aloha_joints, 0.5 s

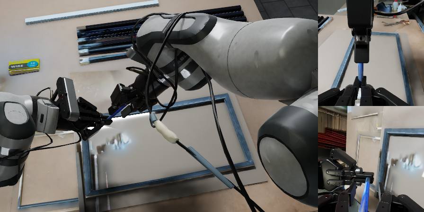R joints 24 11 -6 -126 63 127 -35, 498 59 215, -6 71 -70, 9 -70 -71, 45. L joints -99 -48 101 -142 -17 152 108, 499 96 179, 10 -81 -58, -99 -10 -3, 9. Camera -8 44 986, 54 -11 -83, -19 -98 0
[-1.720, -0.832, 1.770, -2.474, -0.303, 2.655, 1.881, 0.11, 0.413, 0.184, -0.109, -2.208, 1.098, 2.224, -0.607, 0.50]

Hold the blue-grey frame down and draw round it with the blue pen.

[-1.711, -0.811, 1.917, -2.452, -0.246, 2.647, 1.921, 0.00, 0.367, 0.085, -0.164, -2.218, 0.996, 2.120, -0.559, 0.50]
